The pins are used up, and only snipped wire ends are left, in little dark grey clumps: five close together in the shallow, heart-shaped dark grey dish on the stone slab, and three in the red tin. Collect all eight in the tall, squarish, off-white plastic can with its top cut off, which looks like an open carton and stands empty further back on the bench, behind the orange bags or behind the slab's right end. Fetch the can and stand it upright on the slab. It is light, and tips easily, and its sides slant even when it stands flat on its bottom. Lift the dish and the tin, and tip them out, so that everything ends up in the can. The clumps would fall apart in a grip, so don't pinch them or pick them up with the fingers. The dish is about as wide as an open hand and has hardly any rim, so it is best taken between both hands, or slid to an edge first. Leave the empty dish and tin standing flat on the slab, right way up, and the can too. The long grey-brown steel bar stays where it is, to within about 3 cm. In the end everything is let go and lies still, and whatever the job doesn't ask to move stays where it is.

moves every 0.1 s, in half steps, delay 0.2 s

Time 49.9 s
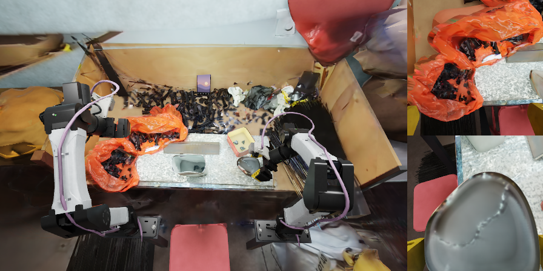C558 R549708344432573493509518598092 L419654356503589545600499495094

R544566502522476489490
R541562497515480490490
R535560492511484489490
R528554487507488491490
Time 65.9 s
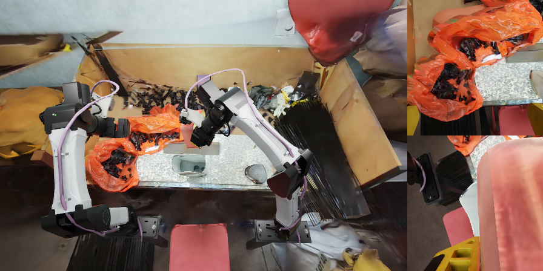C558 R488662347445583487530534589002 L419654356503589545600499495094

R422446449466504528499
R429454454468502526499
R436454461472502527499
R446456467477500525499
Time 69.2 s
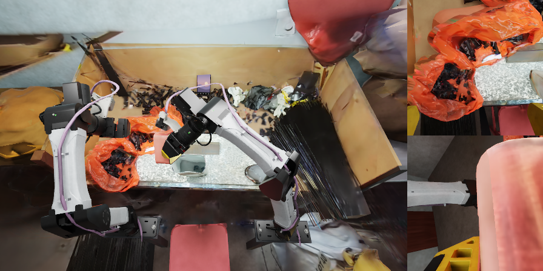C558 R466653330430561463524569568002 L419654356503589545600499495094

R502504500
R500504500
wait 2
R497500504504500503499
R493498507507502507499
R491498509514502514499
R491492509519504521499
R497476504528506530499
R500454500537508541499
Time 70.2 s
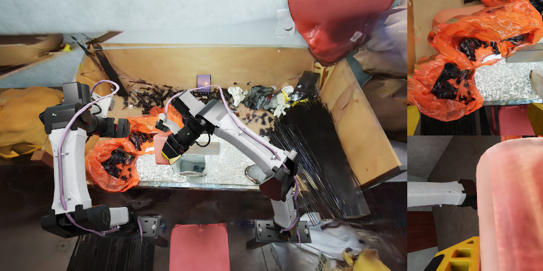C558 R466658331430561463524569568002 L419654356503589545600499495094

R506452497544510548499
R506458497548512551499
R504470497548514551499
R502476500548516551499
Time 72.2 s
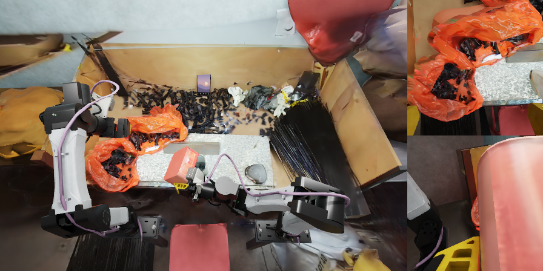C558 R472679317403504526526508596002 L419654356503589545600499495094

R513456510514516530499
R511468506511514526499
R510478503508510519499
R509480505506510515499
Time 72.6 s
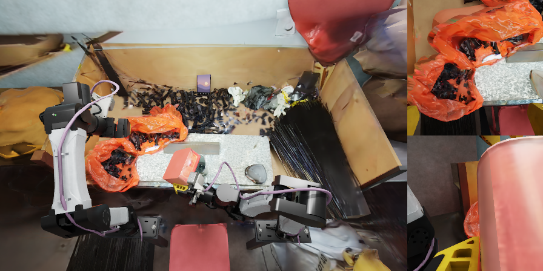C558 R471679317406493532532503595002 L419654356503589545600499495094

R509482505504508513499
R508486503502506512499
R508488503501506510499
R510486503501504510499
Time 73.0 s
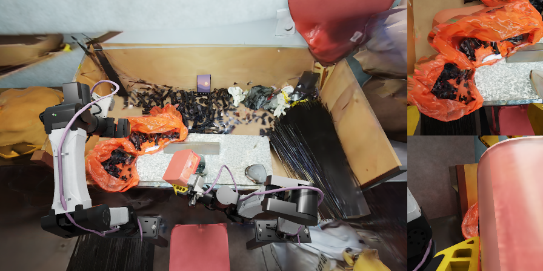C558 R471680317406490534534501594002 L419654356503589545600499495094

R510480503501504510499
R509478505501504510499
R509480505501504510499
R509480505501504510499
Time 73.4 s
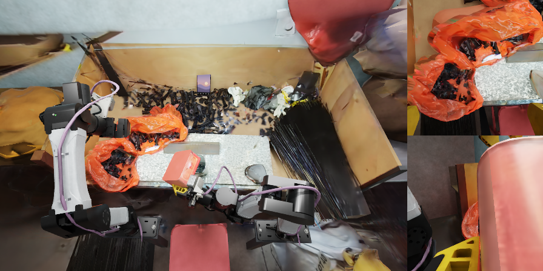C558 R471681317406490534534501594002 L419654356503589545600499495094

R509482505501504508499
R507488505501504506499
R504492503
R502494502
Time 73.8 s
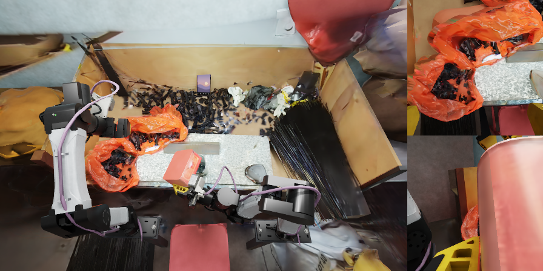C558 R471679317407487535535502594002 L419654356503589545600499495094

hold
hold
hold
R500496498
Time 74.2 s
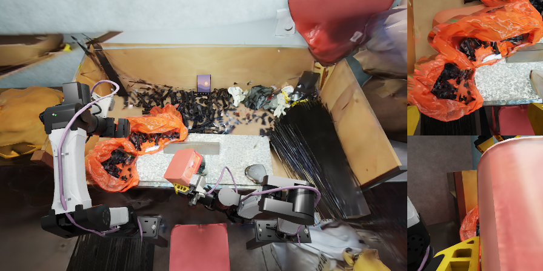C558 R472678318408485536536502593002 L419654356503589545600499495094

R500490498
R502474500
R504456501501500496499
R504478501499496480499
R502512500497492463499
R513528506497486447499
R529530510498484437499
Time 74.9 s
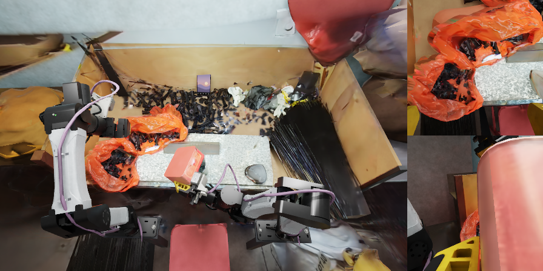C558 R474673317407487535536502593002 L419654356503589545600499495094

R548508516502482438499
R556492515504480440499
R539510507501482450499
R544524506499480445499
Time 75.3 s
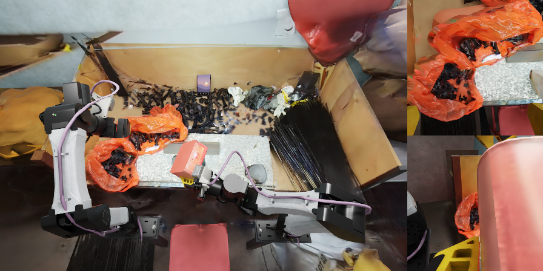C558 R480670322406506533533493594002 L419654356503589545600499495094

R553528509498480441499
R568512517502482442499
R576492520503482446499
R575500514503480444499
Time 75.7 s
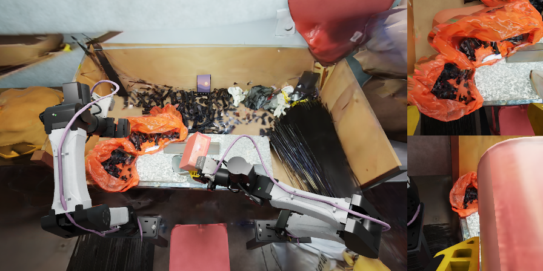C558 R487669327409527530526484595002 L419654356503589545600499495094

R575516512500480441499
R577528512498480439499
R577536512496480439499
R577538514496482439499
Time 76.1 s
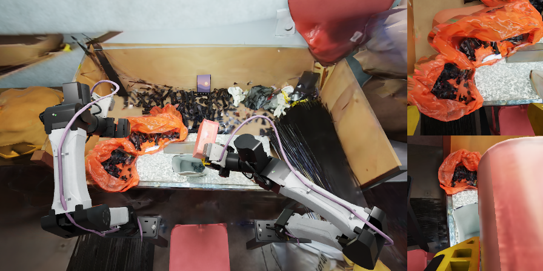C558 R498665335417546530520474594002 L419654356503589545600499495094

R577536512498482441499
R577536512498482441499
R579538516498484441499
R578540518500486441499
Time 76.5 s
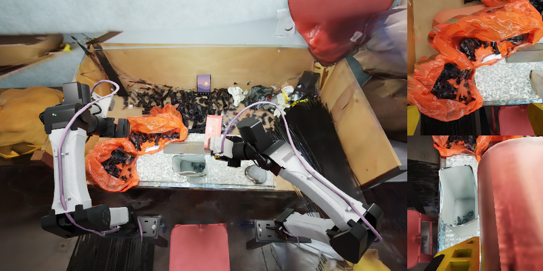C558 R508668342431567528508469595002 L419654356503589545600499495094

R580542519500488441499
R580544519500490441499
R580542523500490441499
R578544522500492441499
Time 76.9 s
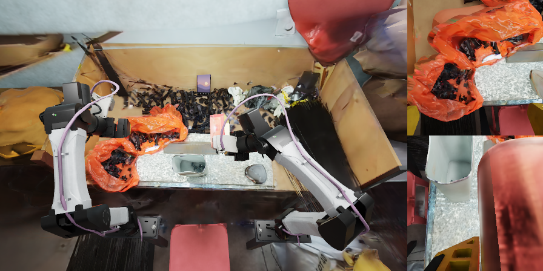C558 R519674348451583527495467594002 L419654356503589545600499495094

R578546522502492442499
R578548522502492442499
R578548524502492442499
R578550524500494441499
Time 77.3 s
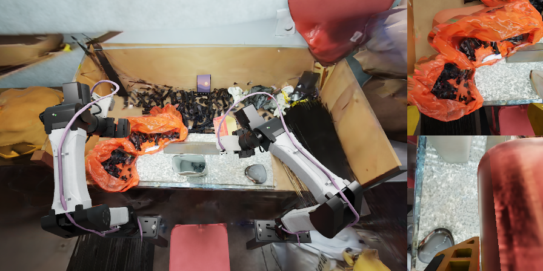C558 R528682353474593528482467593002 L419654356503589545600499495094

R576552522500494441499
R576558520500494439499
R577562516498494439499
R573568516498494439499
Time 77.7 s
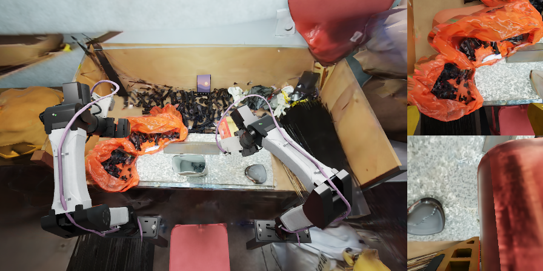C558 R537689359498595531471470591002 L419654356503589545600499495094

R570566517498494439499
R566564519500494439499
R566562519500492439499
R560564516500492441499
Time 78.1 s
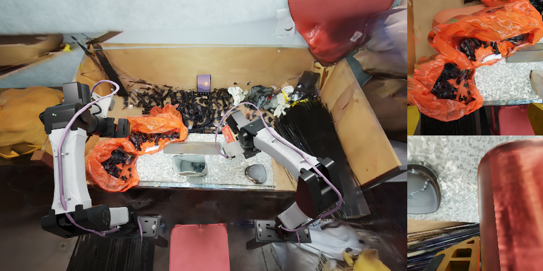C558 R546700363524592532462479590002 L419654356503589545600499495094

R553562513497492445499
R539542507497494457499
R532538502496494467499
R527532497495496473499
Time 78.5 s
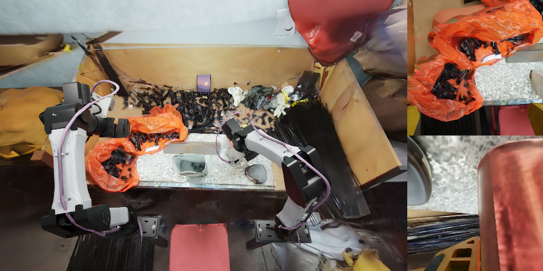C558 R554711367544583534456488589002 L419654356503589545600499495094

R525536493491496475499
R522532489489496478499
R520528484488496482499
R517522480490496485499
